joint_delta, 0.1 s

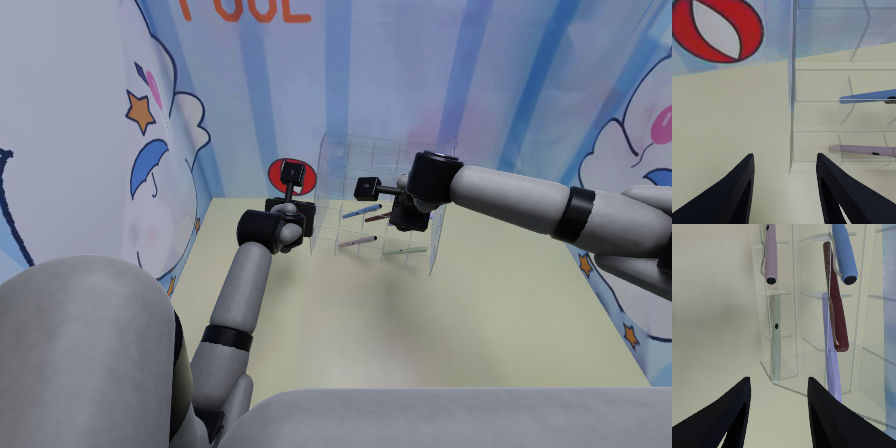R joints -44 31 -59 -106 -10 71 -40, 548 -85 213, 37 1 -93, 90 -27 35, 35. L joints 6 11 -8 -116 5 52 -3, 605 137 181, 79 -17 -59, -22 -98 -1, 39. Torso joints 720. Base. Camera 64 59 701, 70 0 -72, 0 -100 0

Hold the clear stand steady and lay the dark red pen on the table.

R500500500500500500500501 L500500500500500500500501 B510501500
